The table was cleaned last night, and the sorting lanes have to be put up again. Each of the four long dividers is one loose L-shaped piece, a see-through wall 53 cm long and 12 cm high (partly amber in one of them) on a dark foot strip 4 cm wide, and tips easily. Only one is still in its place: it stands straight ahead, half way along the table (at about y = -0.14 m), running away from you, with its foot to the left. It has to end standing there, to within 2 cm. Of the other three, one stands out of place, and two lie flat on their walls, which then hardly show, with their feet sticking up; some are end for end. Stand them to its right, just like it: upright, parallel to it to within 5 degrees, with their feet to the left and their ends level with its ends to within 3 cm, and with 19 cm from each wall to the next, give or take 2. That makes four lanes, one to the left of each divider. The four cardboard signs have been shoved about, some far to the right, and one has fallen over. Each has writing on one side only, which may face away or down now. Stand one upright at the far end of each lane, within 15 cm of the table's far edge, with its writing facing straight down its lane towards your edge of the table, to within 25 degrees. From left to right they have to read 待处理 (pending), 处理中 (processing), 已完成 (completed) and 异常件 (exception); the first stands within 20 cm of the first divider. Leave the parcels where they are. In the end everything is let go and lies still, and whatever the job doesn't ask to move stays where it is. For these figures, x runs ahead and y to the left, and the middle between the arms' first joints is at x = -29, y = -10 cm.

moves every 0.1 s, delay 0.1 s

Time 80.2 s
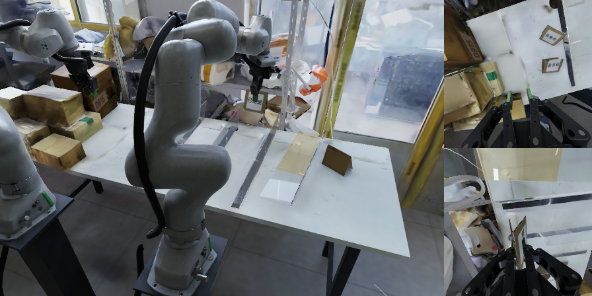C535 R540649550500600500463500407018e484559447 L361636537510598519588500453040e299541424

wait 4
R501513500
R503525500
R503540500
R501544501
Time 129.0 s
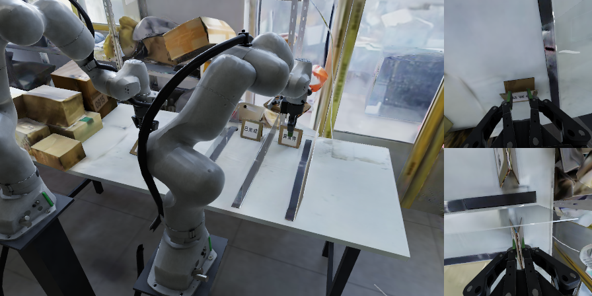C535 R581687535500600500537500593018e520574442 L416685528500600500587500450040e360543459

R500500499499500500525 L500502501
R501499500500500500516 L500502501
R501500501500500500507 L500502501
R500501501 L500502501
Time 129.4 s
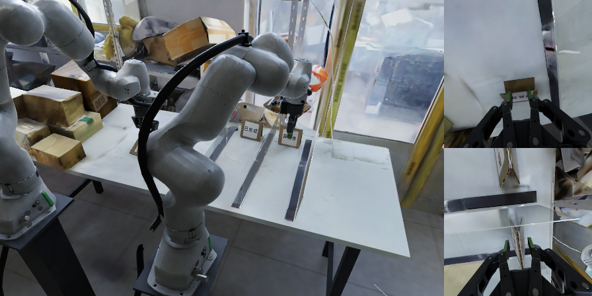C535 R581687534500600500537500593048e520574442 L416685528500600500587500450040e360543459

L500502501
L500502500
L500502500
L500502500
L500502500
L500502500
L500502500
L500502500
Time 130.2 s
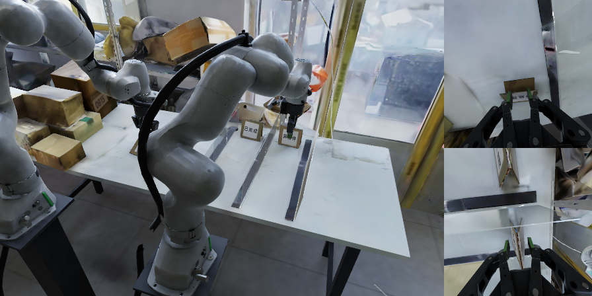C535 R581687534500600500537500593048e519573442 L416685528500600500587500450040e360543459

R500485500 L500503501
R500470500 L500503502
R499473499 L500503502
R498475498 L500503503
R500476499 L501503504
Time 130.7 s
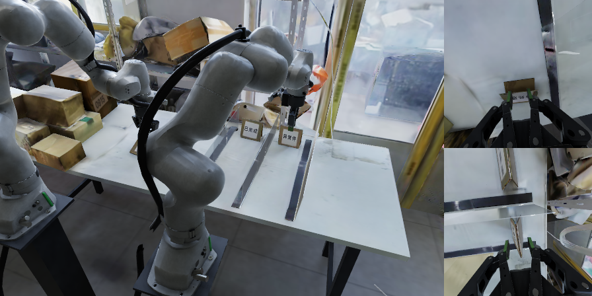C535 R581677535500600500537500593048e518570441 L416685529500600500587500450040e361544459

R500465499 L501503505
R497461496500501501540 L501503505
R496467495501502501540 L501503504
R496469495501503500537 L501503504
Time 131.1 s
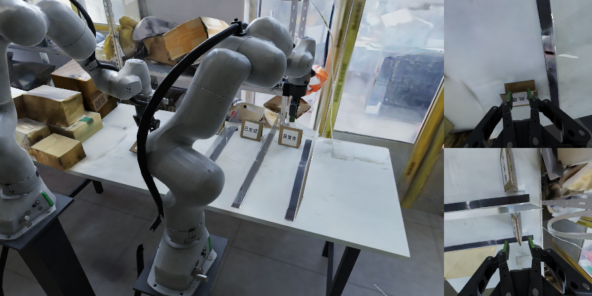C535 R581664534500600500538500593055e515565438 L417685531501600500587500450040e362544460

R488473487502508501528 L501503504
R480478480503512502519 L501504504
R482486480504510502509 L501503503
R482486481504511502500 L501504503
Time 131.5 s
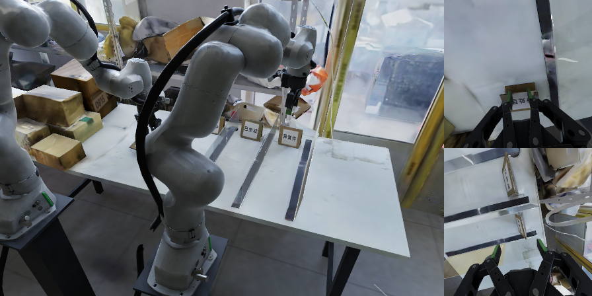C535 R576653529498600503549498587088e511556432 L418685533501600501587500450040e363545460

R480487481504514503500 L501504503
R483488483504511502500 L500503502
R483486481504511501500 L500503502
R481487480504513502500 L500503502
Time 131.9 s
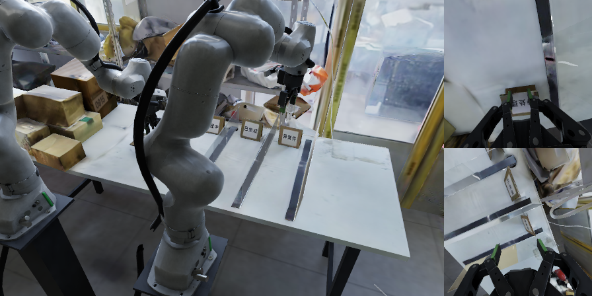C535 R569647522496600509564496577088e504547423 L419685534501600501587500450040e364546461

R483489482503510501500 L501503502
R482486481504511502500 L501503502
R481487481504514502500 L501503503
R484489482504510501500 L502503503
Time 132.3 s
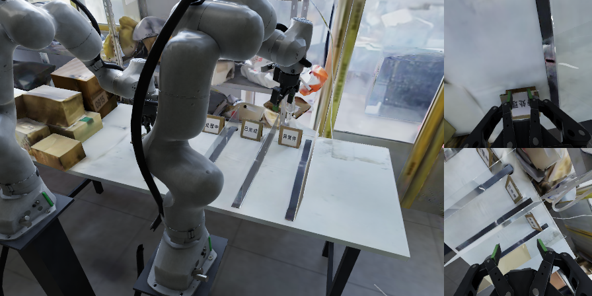C535 R562642516495599515576494564088e496541415 L420686536500600501587500450040e365547462

R483486480504510501500 L501503503
R481487481504514503500 L501503503
R484489482503511502500 L501502502
R482487481503510501500 L502502502
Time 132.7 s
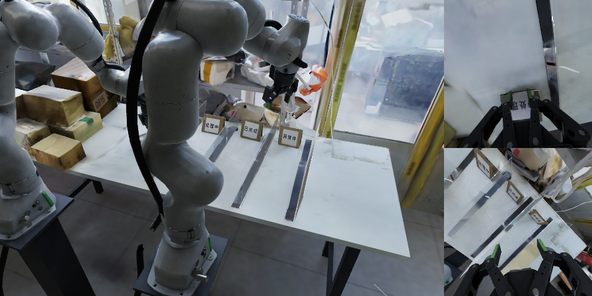C535 R555636508495598521586494550088e487537405 L421687538500600501587500450040e366548463

R481487481504514502500 L502502503
R484488482504511501500 L502502503
R482486480504510501500 L502501503
R482488481504514503500 L503500503
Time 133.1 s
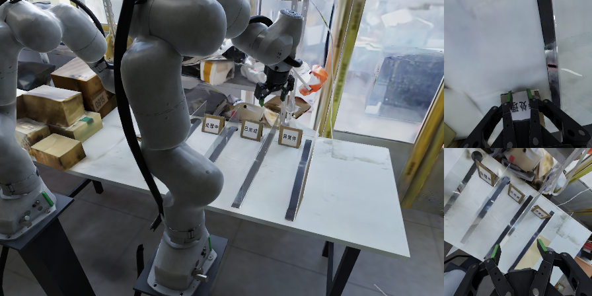C535 R548630501496596526594494535088e476534395 L421688539500600500587500450040e368549464

R485490482503511502500 L503500503
R483487481503510501500 L502503503
R481487480504513502500 L502506502
R483488482504511501500 L502505502
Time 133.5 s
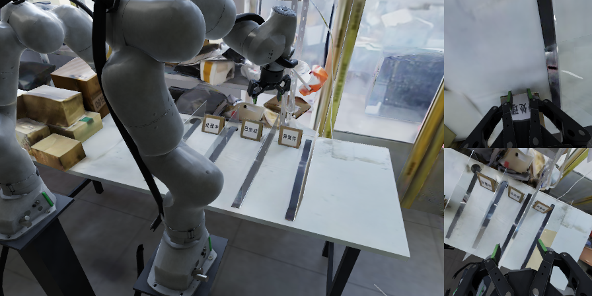C535 R542625494498595531598496517088e467534386 L422689540500600500587500450040e369550465

R484489483503509501500 L502504502
R487493487502509502500 L502503501
R488492487502509501500 L501503502
R488492487502507500500 L501504502
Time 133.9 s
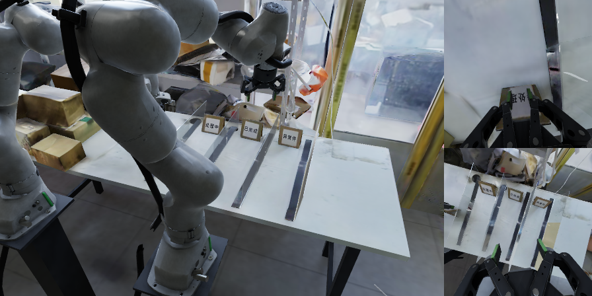C535 R536620488501594535600498503088e458536377 L422692540500600500587500450040e370551466

R493497492501504500500 L502501501
R496498494501504501500 L502501501
R496498494501504501500 L502501501
R494497492501503500500 L501502502
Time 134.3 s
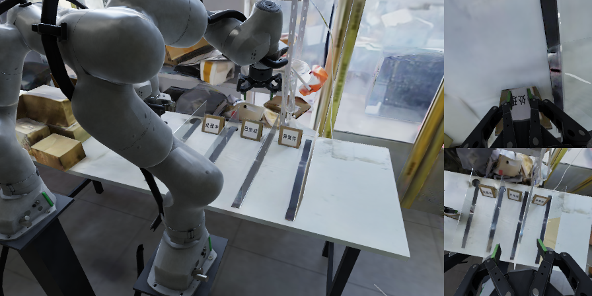C535 R533618486502593537600499496087e452539372 L423693540500600500587500450040e371552467

R494497493501503500500 L501502501
R496497494501504500500 L501501501
R496497494501504501500 L501501501
R496499494 L502501501
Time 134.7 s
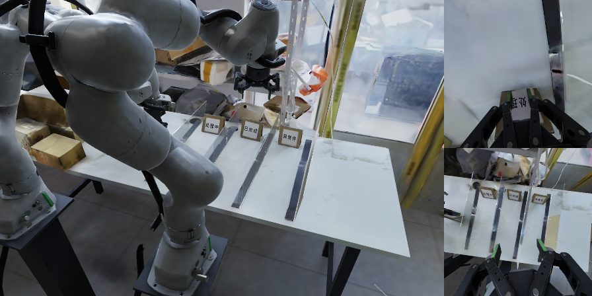C535 R531616483504592538600500491087e449540369 L423694541500600500587500450040e372553467

R498500496
R500501498
L501498501
L500498501
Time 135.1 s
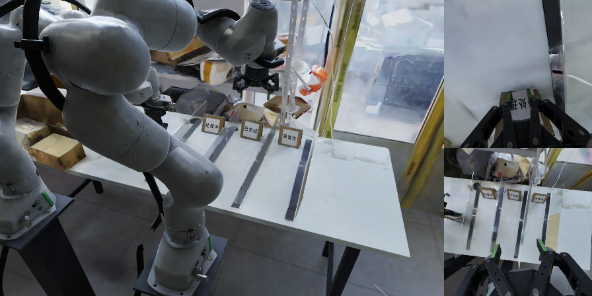C535 R530616483504592539599500490087e448541368 L423695541500600500587500450040e372553467

hold
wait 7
L505491508
L510483517
L510466518
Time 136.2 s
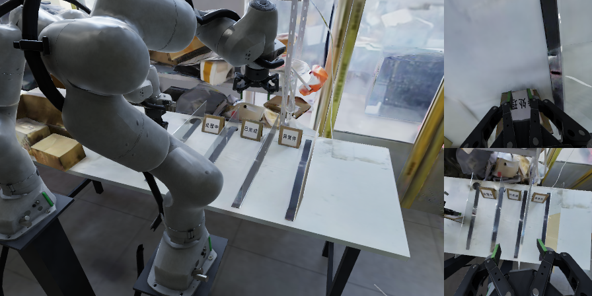C535 R530616482504592539599500490087e448541368 L424692543501600500587500450040e371552467

L506457513
L502448506500499501500
L501447504500497501500
L498464499500486501527
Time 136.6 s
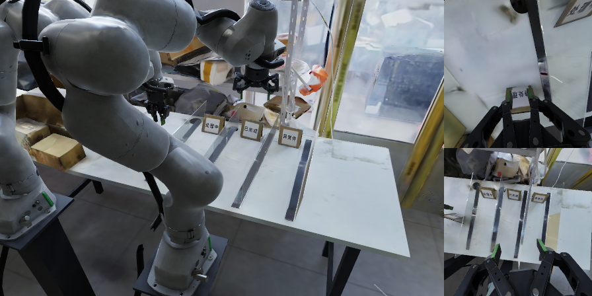C535 R530616482504592539599500490087e447541368 L427674547501600500587499451040e366548465

L495479495500476501526
L491499488500463501523
L490506484501454501514
L489510482501451501505
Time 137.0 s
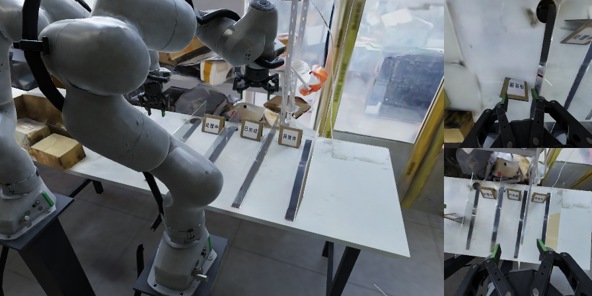C535 R530616482504592539599500490087e447541368 L425666544500600499600499493064e361545461

L490511483501451501500
L490510484501451501500
L489510484501451500500
L492508486501460500500
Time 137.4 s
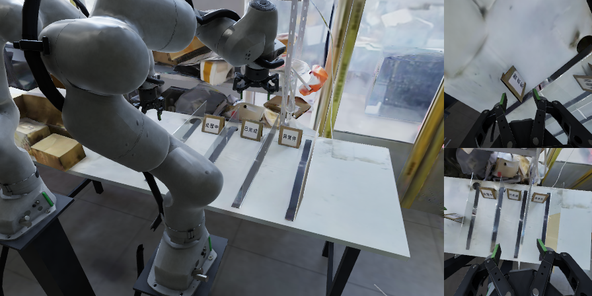C535 R530616482504592539599500490087e447541368 L420671537500600499578501563067e359543457

L493506489501470500500
L497503496501485500500
L499501499501496500500
L500499502
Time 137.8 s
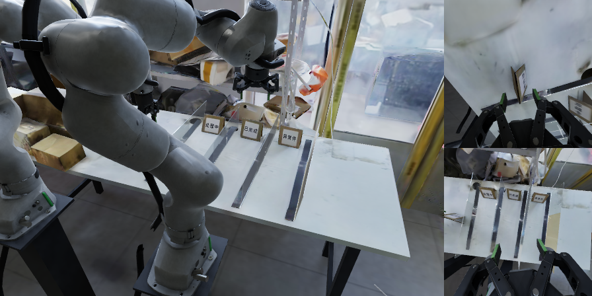C535 R530616482504592539599500490087e447541368 L418673533500600500551500586067e358541455

hold
hold
hold
L499511501
L499522501500499501500
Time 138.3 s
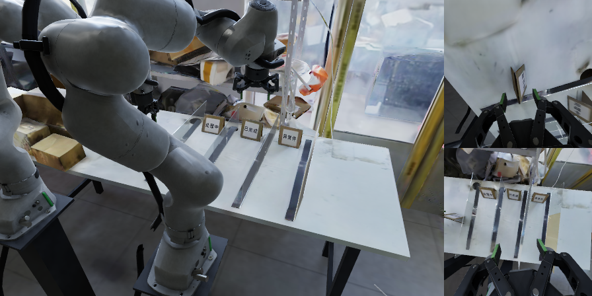C535 R530616482504592539599500490087e447541368 L418673533500600500551500586067e358542456

L499531501
L501530501500499499500
L501523501500499499460
L500520501500500499460
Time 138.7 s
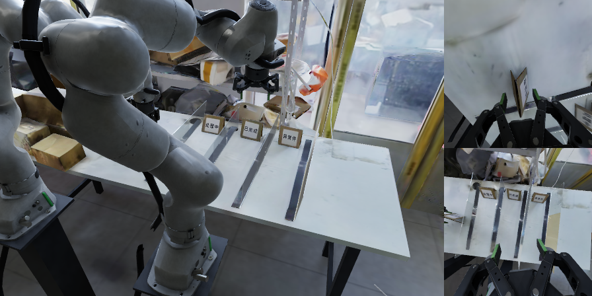C535 R530616482504592539599500490087e447541368 L418684533499600500549500587065e365545458

L502511500500500499460
L502505501500500499460
L500500501500500500460
L500500500500500500466
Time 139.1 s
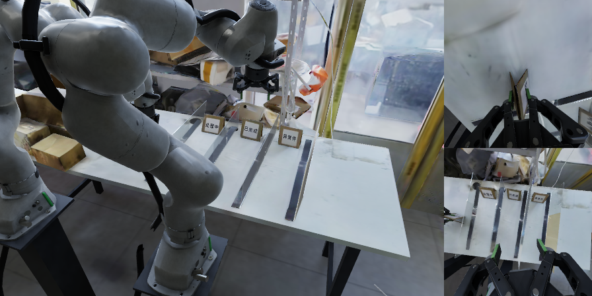C535 R530616482504592539599500490087e447541368 L418688533500600500549500587029e367547459

L500500500500500500475
L500500500500500500477
L500486500500500500477
L500471500500500500477
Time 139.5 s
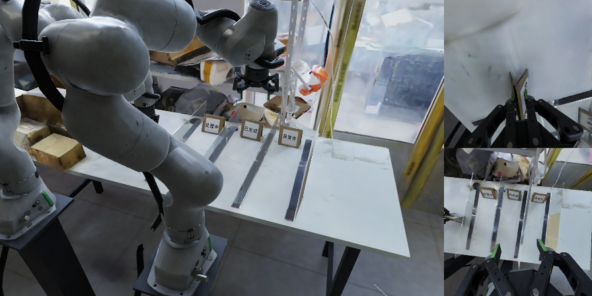C535 R530616482504592539599500490087e447541368 L418687533500600500550500587022e366546458

L499450499
L497441499
L498437499
L498438499
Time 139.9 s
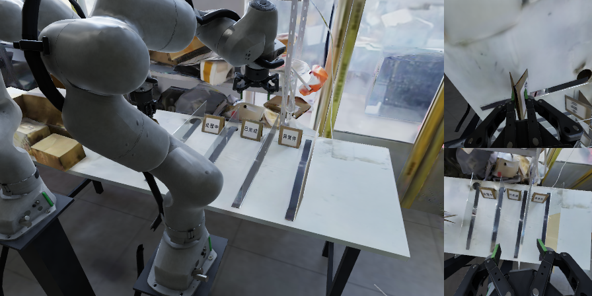C535 R530616482504592539599500490087e447541368 L418667533501600501550499587022e354540455

L499453500
L499467500
L500488500
L500497499
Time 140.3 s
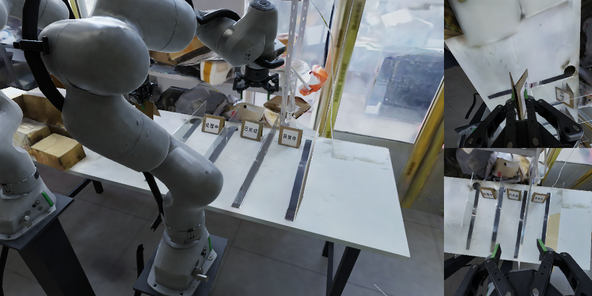C535 R530616482504592539599500490087e447541368 L418649534500600500549500587022e343537452

L500501499
hold
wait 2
L504500509500513500490
L508501516500526500490
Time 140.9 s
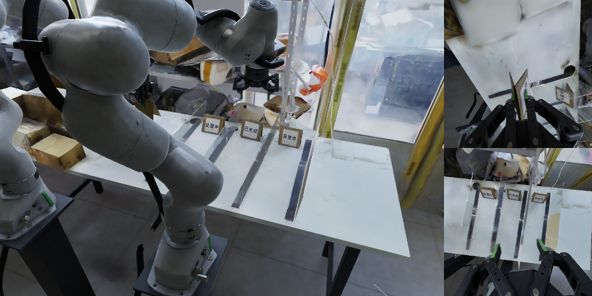C535 R530616482504592539599500490087e447541368 L418649534500600500553500585022e344537452

L512502523499532500490
L512502522499533500490
L512500522499534500490
L512500521499534500490
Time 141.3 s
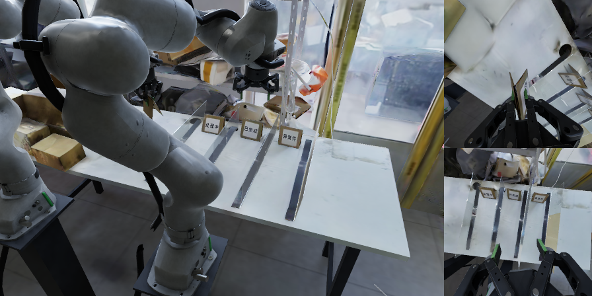C535 R530616482504592539599500490087e447541368 L422649542500600501586500552022e352539455

L512501521499534500490
L512501522499534500490
L512500522498534500490
L512500522498534499490
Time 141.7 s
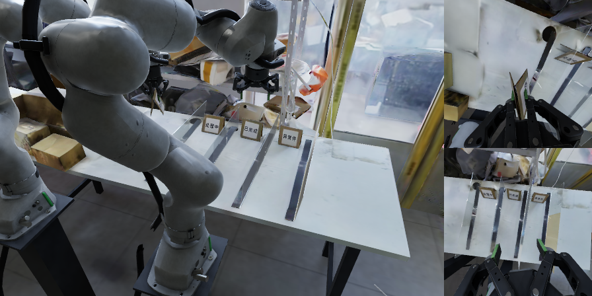C535 R530616482504592539599500490087e447541368 L427649551499600501600501503022e360543459

L513501522499534499490
L512501521499534499490
L512501521499534500490
L512501522499534500490
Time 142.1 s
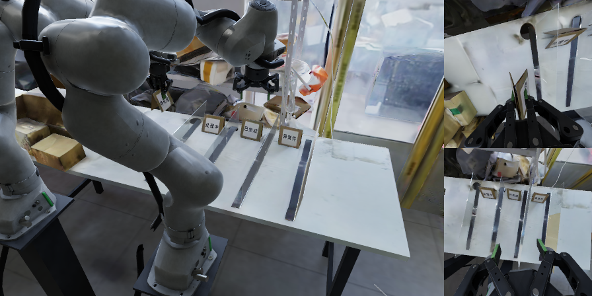C535 R530616482504592539599500490087e447541368 L431649560500600501588501453022e365548465

L513501522499534500490
L513501522499534500490
L512501522499534499490
L512501522499534499490
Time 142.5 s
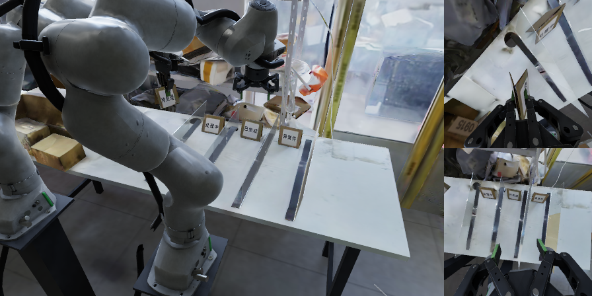C535 R530616482504592539599500490087e447541368 L436650568499600501554501416022e370554472

L512500522499534500490
L512500522499534500490
L512501522499534500490
L511501523499535500490
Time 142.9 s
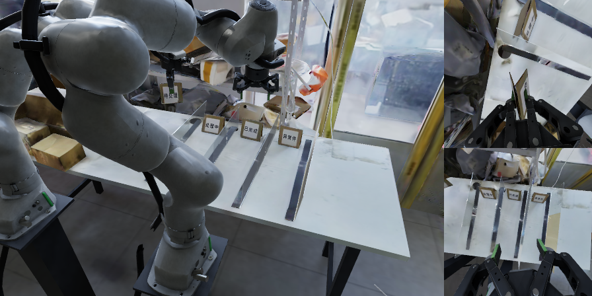C535 R530616482504592539599500490087e447541368 L441650577500600501505501400022e373562480

L510501521499531500490
L510501518499526500490
L505500510499514500490
L502499503500504500490
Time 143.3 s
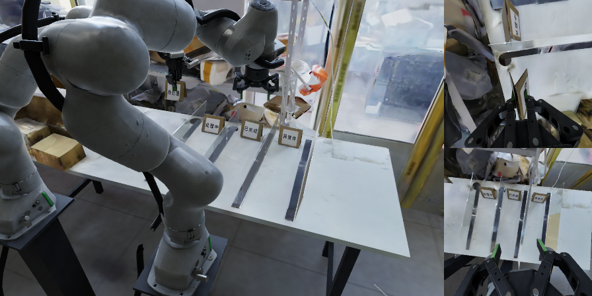C535 R530616482504592539599500490087e447541368 L444650585500600500465500406022e374571488

hold
hold
hold
hold
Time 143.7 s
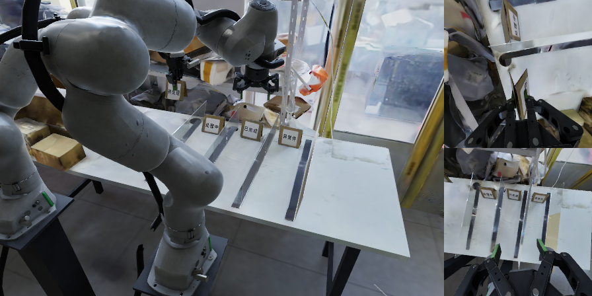C535 R530616482504592539599500490087e447541368 L445650585500600500463500407022e375572488

hold
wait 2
L501513499
L501525499
L502540500
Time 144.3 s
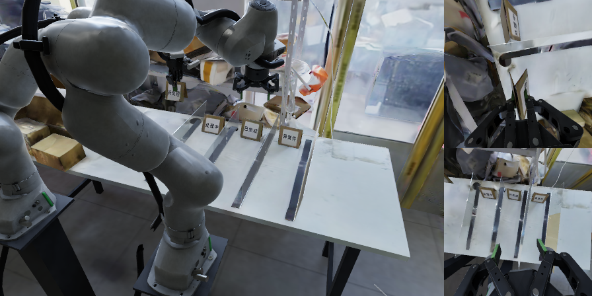C535 R530616482504592539599500490087e447541368 L445653585500600500463500407022e375572488

L502543500
L502544500
L501543500
L501537501
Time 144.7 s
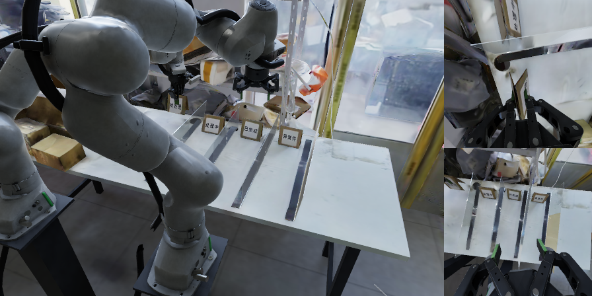C535 R530616482504592539599500490087e447541368 L445671585500600500463500407022e377576490

L501533501
L501524501
L500521500
L500514500
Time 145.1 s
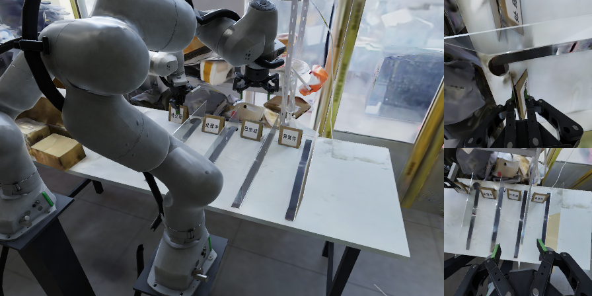C535 R530616482504592539599500490087e447541368 L445684585500600500463500407022e378581492

L501510500
L501506500
L501504501
L501503501500499500535
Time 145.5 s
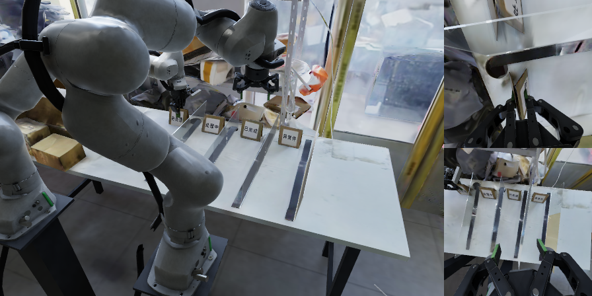C535 R530616482504592539599500490087e447541368 L445687585500600500463500407022e379582493

L501502501500500500535
L501501500499500500534
L501500500500500500525
L500500500500499500516
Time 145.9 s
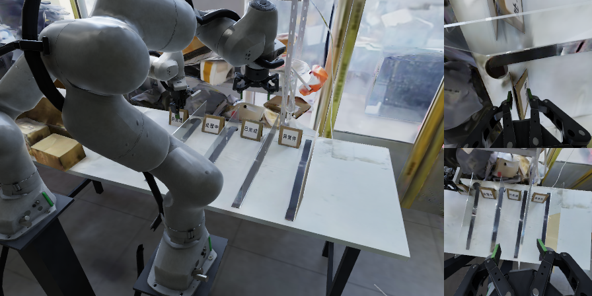C535 R530616482504592539599500490087e447541368 L445688585500600500463500407045e379583493

L500500500500500500507
hold
hold
L500485500
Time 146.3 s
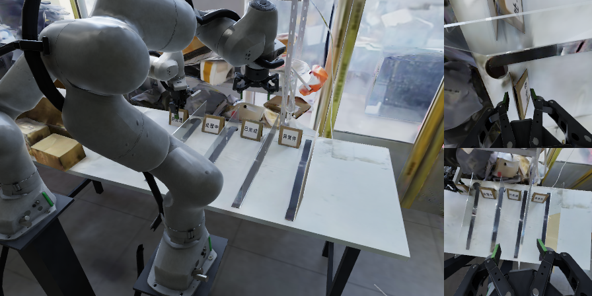C535 R530616482504592539599500490087e447541368 L445688585500600500463500407057e378583493

L500471500
L499451499
L499445499
L496443497499499500531
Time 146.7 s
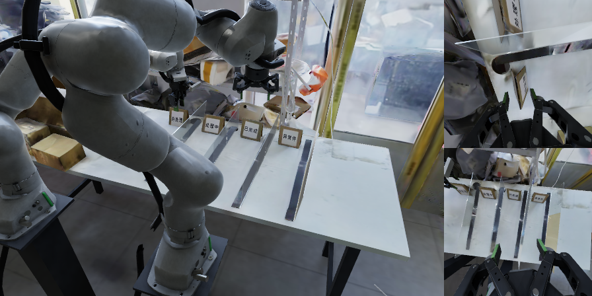C535 R530616482504592539599500490087e447541368 L446674585500600500463500407057e376577491

L493445493499499499531
L478454479498500495527
L466462465496500492518
L458468457495500489509
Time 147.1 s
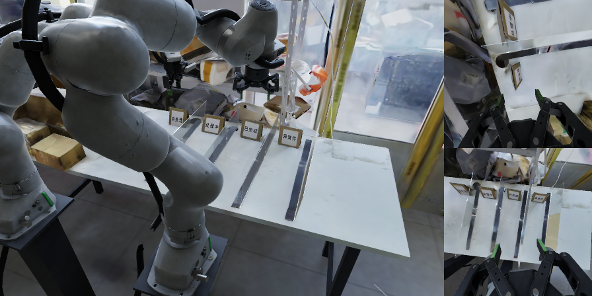C535 R530616482504592539599500490087e447541368 L440652580504600498463500407083e369564484

L460468459496500489500
L465471461497500490500
L466472463497500491500
L475479473497500493500
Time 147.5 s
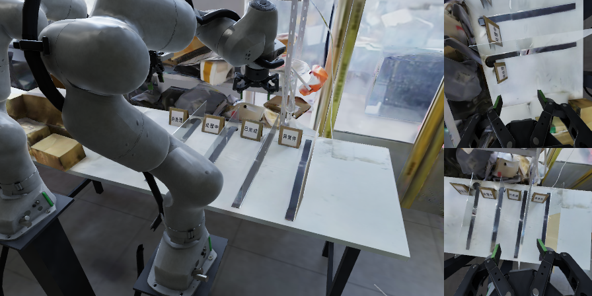C535 R530616482504592539599500490087e447541368 L424639564518598493463500407087e353545470

L482486481498500495500
L494496492
L499500497
hold
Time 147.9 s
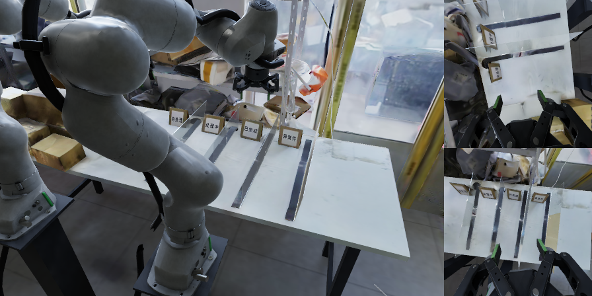C535 R530616482504592539599500490087e447541368 L418633557524597490463500407087e345539462

hold
hold
hold
hold
